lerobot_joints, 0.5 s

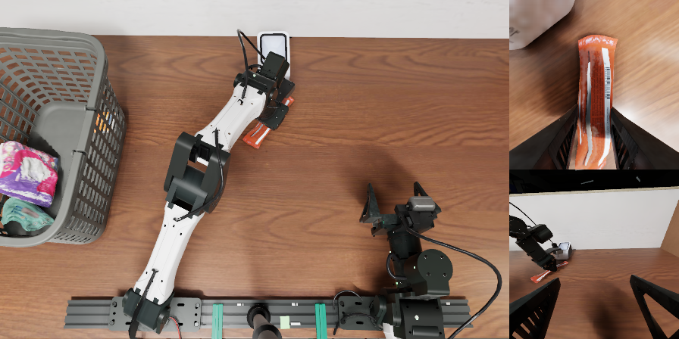R joints 0 0 1 -4 -4 1, 242 -248 197, 100 4 -5, 4 -100 -1, 94. L joints -25 149 128 -53 4 7, 500 -10 15, 22 -19 -96, -56 -83 3, 39. Camera 29 47 902, 34 -2 -94, 0 -100 2
{"right_j1.pos": -0.4, "right_j2.pos": 0.3, "right_j3.pos": 1.4, "right_j4.pos": -3.9, "right_j5.pos": -4.0, "right_j6.pos": 1.0, "right_grip.pos": 100, "left_j1.pos": -25.4, "left_j2.pos": 149.1, "left_j3.pos": 128.0, "left_j4.pos": -52.7, "left_j5.pos": 3.9, "left_j6.pos": 6.8, "left_grip.pos": 42}

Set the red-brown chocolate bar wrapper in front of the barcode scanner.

{"right_j1.pos": -0.4, "right_j2.pos": 0.3, "right_j3.pos": 1.4, "right_j4.pos": -3.9, "right_j5.pos": -4.0, "right_j6.pos": 1.0, "right_grip.pos": 100, "left_j1.pos": -25.2, "left_j2.pos": 146.0, "left_j3.pos": 127.5, "left_j4.pos": -54.6, "left_j5.pos": 4.4, "left_j6.pos": 6.9, "left_grip.pos": 77}
